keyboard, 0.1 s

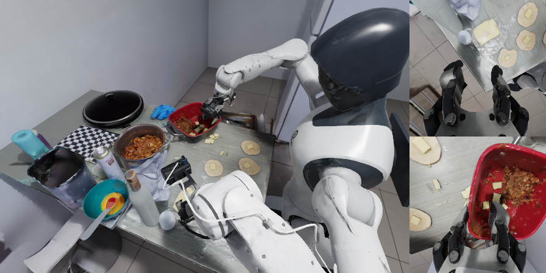R 22 645 747, -36 91 -21, -79 -17 59, 40. L -35 517 236, -29 87 40, 81 1 58, 51. Camera 1045, 0 71 70, 100 0 0

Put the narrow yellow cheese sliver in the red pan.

R> d6 f1 s8 l1 z2 L> x1
